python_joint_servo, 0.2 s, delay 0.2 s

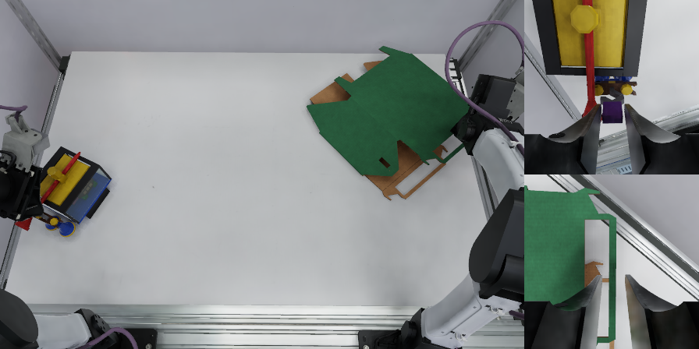R joints -15 107 78 -18 25 25, 441 -485 122, 47 -57 -67, -77 -64 1, 26. L joints 34 86 75 -66 20 56, 249 449 153, 34 -17 -92, -40 -92 2, 20. Camera 1 -7 860, 42 0 -91, 1 -100 0
right.servo_j([-0.263, 1.874, 1.354, -0.316, 0.444, 0.437])
right.gripper.move(0.026)
left.servo_j([0.600, 1.505, 1.301, -1.157, 0.341, 0.972])
left.gripper.move(0.020)

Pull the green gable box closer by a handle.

right.gripper.move(0.027)
left.servo_j([0.603, 1.512, 1.308, -1.160, 0.344, 0.988])
left.gripper.move(0.000)
